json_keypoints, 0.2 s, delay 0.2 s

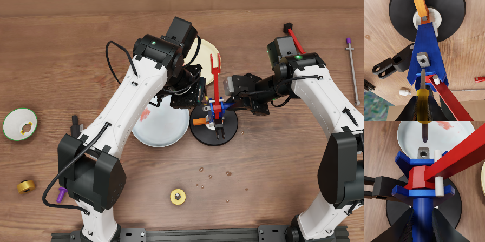R 341 -87 141, -5 69 -72, 100 9 1, 17. L 337 -9 195, -8 -50 -86, 98 -18 2, 10. Camera 36 40 917, 32 1 -95, -2 -100 -1
{"right": {"points": [347.6, -170.0, 226.7, 323.1, -88.3, 140.4, 359.6, -85.1, 140.8]}, "left": {"points": [346.2, 50.7, 298.8, 351.6, -11.6, 195.3, 322.3, -6.1, 194.8]}}

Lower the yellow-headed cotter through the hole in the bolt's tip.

{"right": {"points": [347.5, -169.9, 226.6, 331.3, -87.6, 140.2, 351.2, -85.8, 140.5]}, "left": {"points": [346.1, 50.7, 296.1, 346.6, -11.4, 192.9, 326.9, -8.1, 192.8]}}
